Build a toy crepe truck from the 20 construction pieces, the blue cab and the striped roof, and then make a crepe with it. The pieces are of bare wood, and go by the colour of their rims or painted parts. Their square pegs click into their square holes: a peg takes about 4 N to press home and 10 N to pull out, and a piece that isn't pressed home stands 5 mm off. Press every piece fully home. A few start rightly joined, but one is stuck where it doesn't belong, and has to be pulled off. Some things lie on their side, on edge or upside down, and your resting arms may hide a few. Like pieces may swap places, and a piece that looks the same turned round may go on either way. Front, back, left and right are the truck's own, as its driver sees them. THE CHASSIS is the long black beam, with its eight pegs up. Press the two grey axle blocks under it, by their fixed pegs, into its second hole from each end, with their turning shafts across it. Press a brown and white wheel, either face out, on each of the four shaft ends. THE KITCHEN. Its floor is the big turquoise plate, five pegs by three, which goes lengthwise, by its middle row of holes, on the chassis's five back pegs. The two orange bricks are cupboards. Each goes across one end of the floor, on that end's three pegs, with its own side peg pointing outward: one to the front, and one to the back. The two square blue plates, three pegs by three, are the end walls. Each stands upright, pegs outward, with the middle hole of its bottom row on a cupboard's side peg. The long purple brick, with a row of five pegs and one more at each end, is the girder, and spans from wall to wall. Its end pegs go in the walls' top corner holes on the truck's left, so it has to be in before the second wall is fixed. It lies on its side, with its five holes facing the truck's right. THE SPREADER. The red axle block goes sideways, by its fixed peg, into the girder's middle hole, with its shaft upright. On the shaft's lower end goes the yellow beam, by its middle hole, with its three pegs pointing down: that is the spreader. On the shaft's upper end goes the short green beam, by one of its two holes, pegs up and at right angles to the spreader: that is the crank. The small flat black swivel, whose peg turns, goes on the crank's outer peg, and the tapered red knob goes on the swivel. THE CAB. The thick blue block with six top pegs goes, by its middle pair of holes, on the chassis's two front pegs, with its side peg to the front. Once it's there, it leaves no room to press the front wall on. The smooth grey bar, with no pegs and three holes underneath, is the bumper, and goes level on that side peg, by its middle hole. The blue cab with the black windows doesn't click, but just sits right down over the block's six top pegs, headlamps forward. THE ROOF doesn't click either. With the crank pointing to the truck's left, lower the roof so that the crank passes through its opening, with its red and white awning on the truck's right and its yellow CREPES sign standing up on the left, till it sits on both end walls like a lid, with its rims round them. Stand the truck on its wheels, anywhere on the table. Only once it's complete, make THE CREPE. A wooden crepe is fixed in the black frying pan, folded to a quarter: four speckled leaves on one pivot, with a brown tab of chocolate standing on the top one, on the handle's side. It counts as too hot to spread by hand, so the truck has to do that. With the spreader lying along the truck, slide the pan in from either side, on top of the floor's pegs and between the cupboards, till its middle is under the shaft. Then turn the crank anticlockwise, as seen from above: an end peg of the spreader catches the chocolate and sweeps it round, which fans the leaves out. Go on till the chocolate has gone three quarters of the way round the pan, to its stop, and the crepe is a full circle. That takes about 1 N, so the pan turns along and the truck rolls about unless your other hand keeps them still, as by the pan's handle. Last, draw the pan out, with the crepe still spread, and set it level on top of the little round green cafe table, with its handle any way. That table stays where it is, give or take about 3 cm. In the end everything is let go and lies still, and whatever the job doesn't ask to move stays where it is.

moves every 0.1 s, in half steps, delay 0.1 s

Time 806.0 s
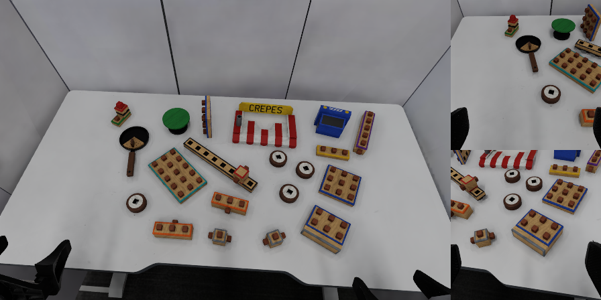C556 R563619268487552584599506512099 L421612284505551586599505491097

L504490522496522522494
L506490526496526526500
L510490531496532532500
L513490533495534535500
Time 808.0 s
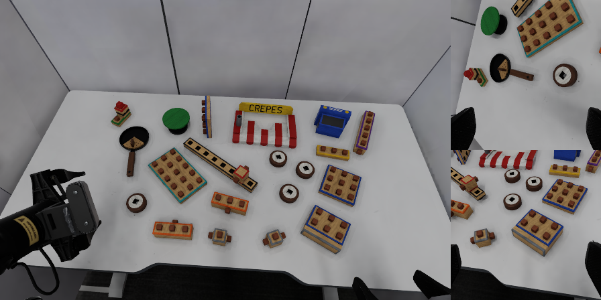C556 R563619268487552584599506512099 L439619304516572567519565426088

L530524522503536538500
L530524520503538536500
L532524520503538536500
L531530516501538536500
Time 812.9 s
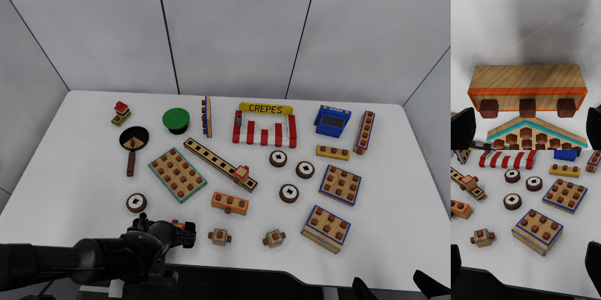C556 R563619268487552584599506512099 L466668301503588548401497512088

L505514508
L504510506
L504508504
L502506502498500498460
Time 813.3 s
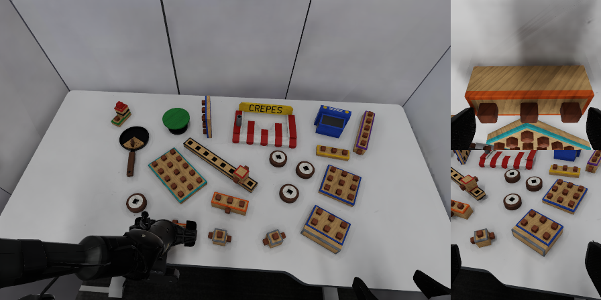C556 R563619268487552584599506512099 L466669303504588548401498512088

L500506500498500500460
L498506498498500500460
L498506498498500500460
L498506498498500500460
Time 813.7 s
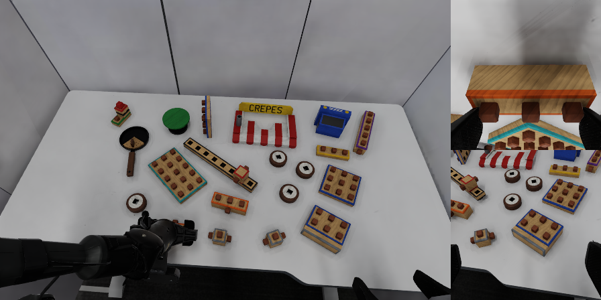C556 R563619268487552584599506512099 L467669303505588548401499512077

L498506498
L498506498
L498506498
L498506498
L498506498
L498506498
L498504498
L498504498
L498504498
L498504498
L498504498
L498504498
L496504500
L496496502
L496486504500498502490
L495474510500494502490
L497462514500492500490
L494454531502486500490
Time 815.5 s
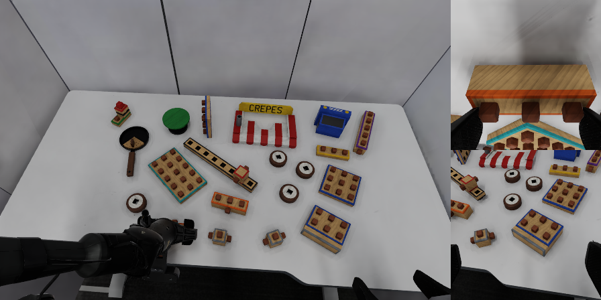C556 R563619268487552584599506512099 L466669303503588546401498512077

L497448546504480498490
L493454567504474498490
L488458579504468498490
L490472559504476498490
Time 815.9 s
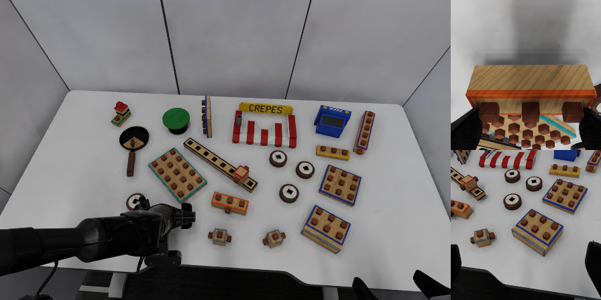C556 R563619268487552584599506512099 L464664311498588547400498499077

L490478559502476500490
L487478567502472500490
L486474581502466500490
L482472586504464500490
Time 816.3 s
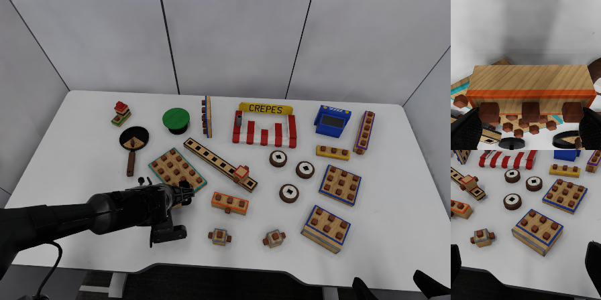C556 R563619268487552584599506512099 L462662322490588547401498484077

L487474569502470500490
L485474567502470500490
L485474573502468498490
L485474569502470498490
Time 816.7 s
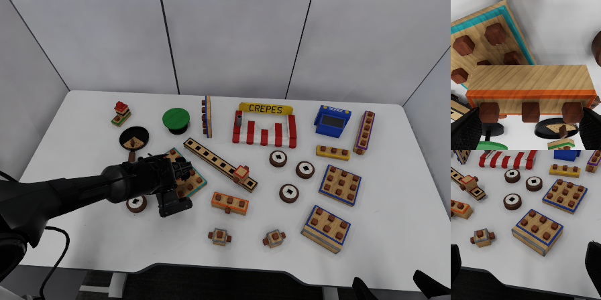C556 R563619268487552584599506512099 L459660335482588545406498466077

L485474573502470498490
L487474569502470500490
L490476555502476500490
L491478547500478500490
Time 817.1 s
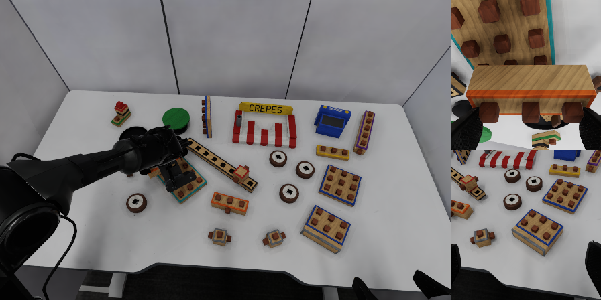C556 R563619268487552584599506512099 L456658347474587542413498450077

L495482540500480498490
L497482534502484498490
L498490526502488498490
L500494520502490498490
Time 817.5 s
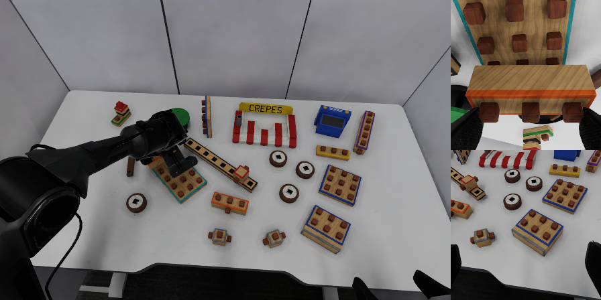C556 R563619268487552584599506512099 L454658354470587538419497442077

L501498516502492498490
L503496514502492498490
L505496510502494498490
L505496508502494498490
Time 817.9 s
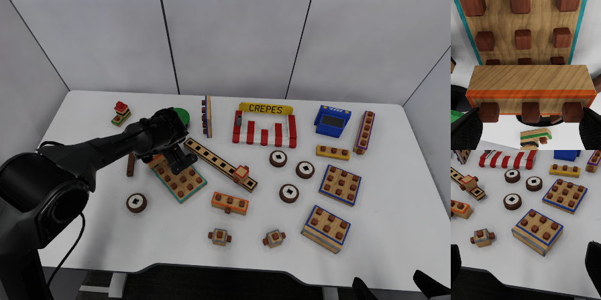C556 R563619268487552584599506512099 L453661356468587537421496439077

L505496508504496496490
L507492508504496496490
L509488507
L508488505
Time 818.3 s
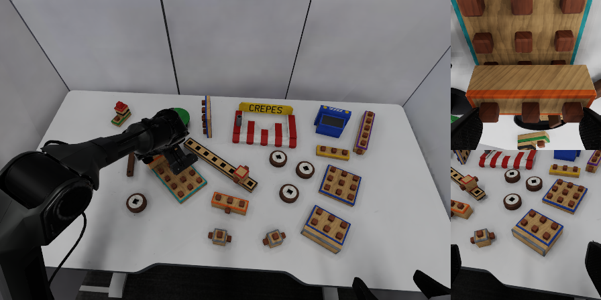C556 R563619268487552584599506512099 L452663357467587536422496438077

L508488505
L508486505
L508488505
L506490504
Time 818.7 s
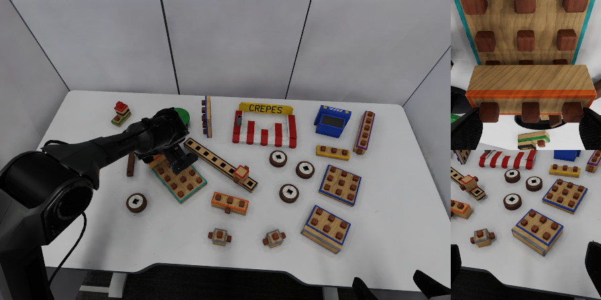C556 R563619268487552584599506512099 L452662357467587536422497437077

L506492502
L504494500
L502494500
L500496500
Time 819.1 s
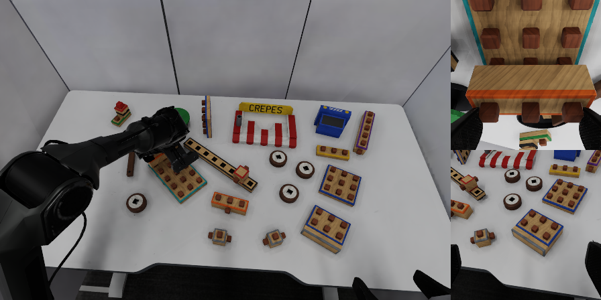C556 R563619268487552584599506512099 L453662358468587537422498437077

L498496500
L500496500
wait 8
L500504496
L503508492
L503508492
L503508492
L504506494
L504504496
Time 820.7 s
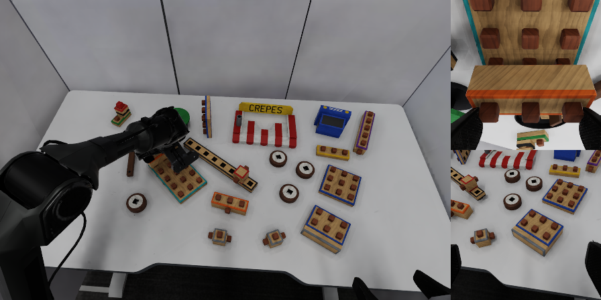C556 R563619268487552584599506512099 L453662357468587536424499436077

L504504498
L504502500
hold
hold
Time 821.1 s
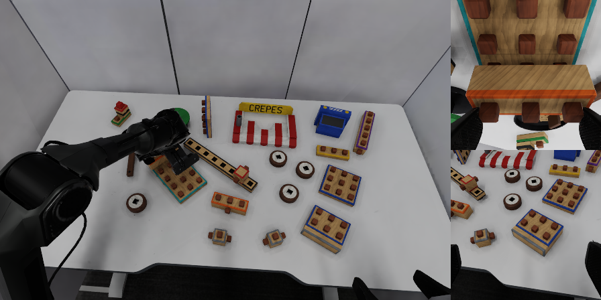C556 R563619268487552584599506512099 L453662356468587536423498436077

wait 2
L498500504
L498502506
L498502506
L498502506
L498502506
L498500506
L498502504
L498504502
L498504500
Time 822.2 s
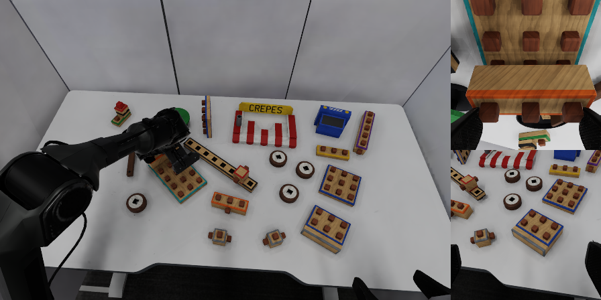C556 R563619268487552584599506512099 L453662357468587537423498436077

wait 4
L500502500
L498504498
L498504498
L498506498
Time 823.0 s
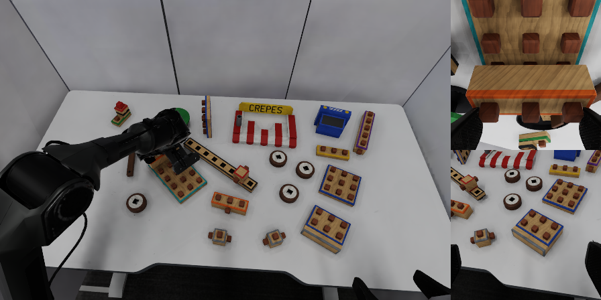C556 R563619268487552584599506512099 L454662357468587537423498437077

L496508498
L496508496
L496510496
L496512496
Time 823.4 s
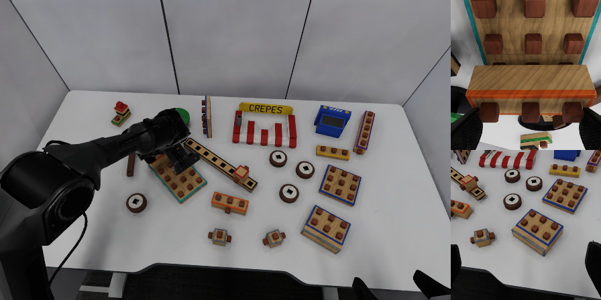C556 R563619268487552584599506512099 L454663357468587537422499437077

L496510496
L496510494
L496510494
L496510494
L496510494
L496510494
L496508494
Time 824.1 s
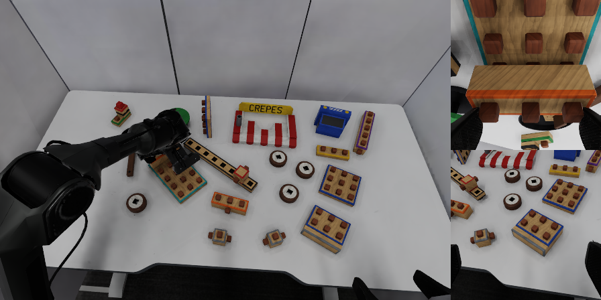C556 R563619268487552584599506512099 L454663358468587538422499437077

L498508494
L498508494
L498508494
L498508494
L498508494
L498508494
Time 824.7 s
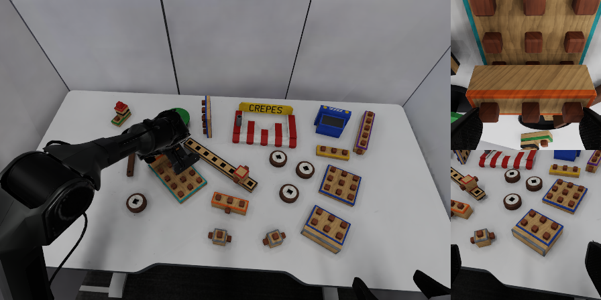C556 R563619268487552584599506512099 L453663358468587538422499437077

L498506496
L498506496
L498506496
L498506496
L498506496
L498506496
L498506496
L498504498
L498504496
L498506496
L498506498
L498506498
L498506496
L500492498
L502480498
L502486498
L502494500
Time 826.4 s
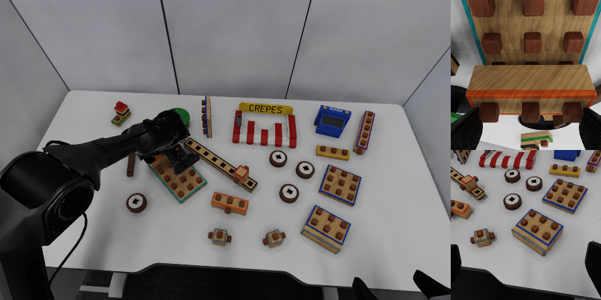C556 R563619268487552584599506512099 L453663357468587537422498437077

L504490504
L505482508
L505482508
L505482508
L505482508
L505482508
L505484508
L505484508
L503484508
L502486506
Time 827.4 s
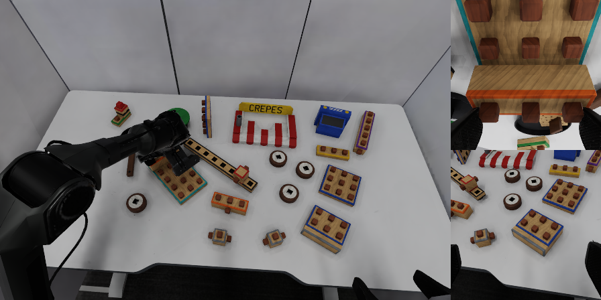C556 R563619268487552584599506512099 L453664356468588536423497436077

L502488506
L502488506
L500490506
L500492504
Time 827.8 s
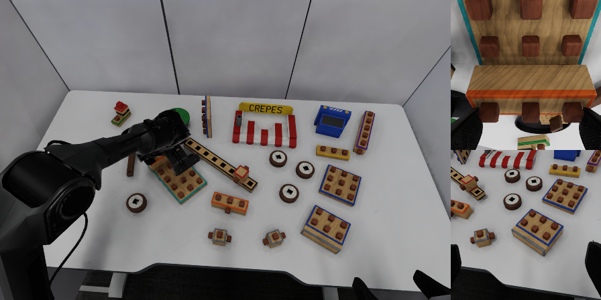C556 R563619268487552584599506512099 L453664357468588536423497436077

L502494502
L502496502
hold
hold
